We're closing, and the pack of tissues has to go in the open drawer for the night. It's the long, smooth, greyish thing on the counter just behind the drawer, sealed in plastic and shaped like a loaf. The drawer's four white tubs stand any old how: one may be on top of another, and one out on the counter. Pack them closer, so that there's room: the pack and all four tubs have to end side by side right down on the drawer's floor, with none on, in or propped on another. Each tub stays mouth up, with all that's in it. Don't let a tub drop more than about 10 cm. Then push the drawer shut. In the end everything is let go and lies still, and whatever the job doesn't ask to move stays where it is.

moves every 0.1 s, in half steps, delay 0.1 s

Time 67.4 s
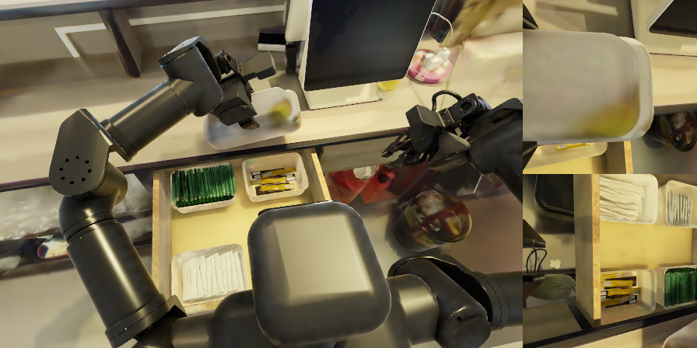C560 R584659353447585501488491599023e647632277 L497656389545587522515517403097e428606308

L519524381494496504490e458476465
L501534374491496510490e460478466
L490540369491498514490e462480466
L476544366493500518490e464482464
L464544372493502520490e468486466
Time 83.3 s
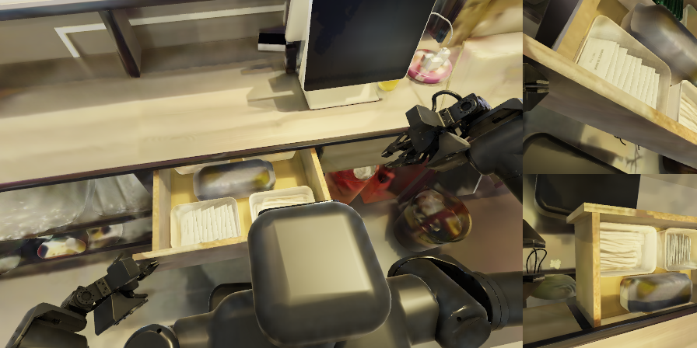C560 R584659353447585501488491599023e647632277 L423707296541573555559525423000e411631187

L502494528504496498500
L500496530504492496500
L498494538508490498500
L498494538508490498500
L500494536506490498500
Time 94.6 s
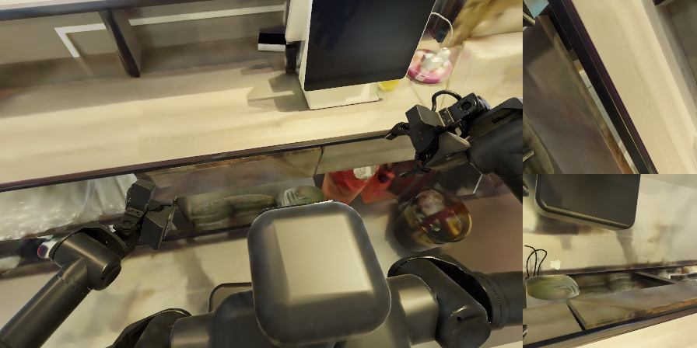C560 R584660353447585501488491599105e647632277 L421695350507551586593528476105e388641226

hold
hold
hold
hold
hold
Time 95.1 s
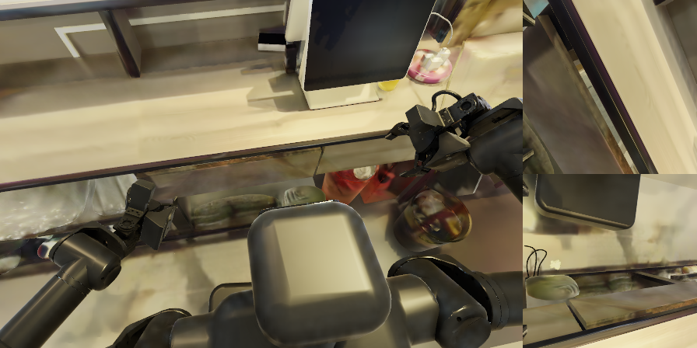C560 R584660353447585501488491599105e647632277 L421695350507551586593528476105e388641226

hold
hold
hold
hold
hold
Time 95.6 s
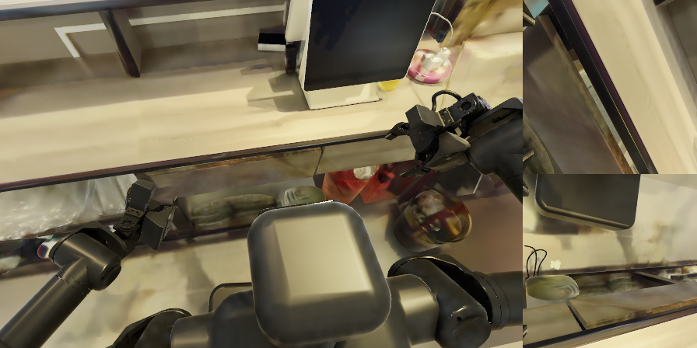C560 R584660353447585501488491599105e647632277 L421695350507551586593528476105e388641226

done
